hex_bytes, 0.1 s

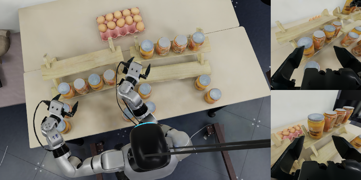R 26 1072 394, 40 27 87, 91 0 -42, 74. L -298 1112 233, 35 40 85, 92 2 -39, 82. Camera 1270, 0 97 24, 100 0 0

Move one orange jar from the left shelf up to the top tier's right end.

80080080080080080017D7DD7A98008188047E5000
